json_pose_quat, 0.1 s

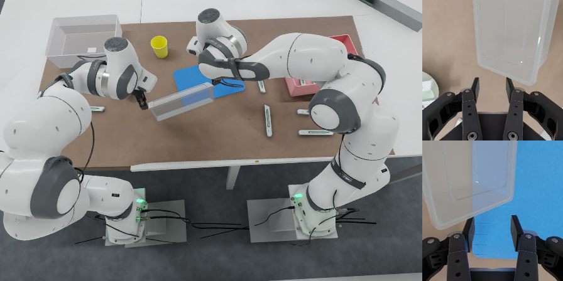R 495 6 102, 1 -2 -100, 94 33 1, 46. L 391 298 103, 0 3 -100, -94 -33 -1, 45. Camera -156 20 1026, 37 0 -93, -4 -100 -2
{"right": {"position": [0.495, 0.006, 0.102], "rotation": [0.011, 0.578, 0.816, -0.004], "gripper": 0.046}, "left": {"position": [0.391, 0.298, 0.103], "rotation": [0.011, -0.815, 0.580, 0.008], "gripper": 0.045}}

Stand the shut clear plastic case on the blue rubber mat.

{"right": {"position": [0.530, 0.001, 0.103], "rotation": [-0.001, 0.531, 0.847, -0.002], "gripper": 0.045}, "left": {"position": [0.407, 0.257, 0.105], "rotation": [0.000, -0.848, 0.530, 0.001]}}
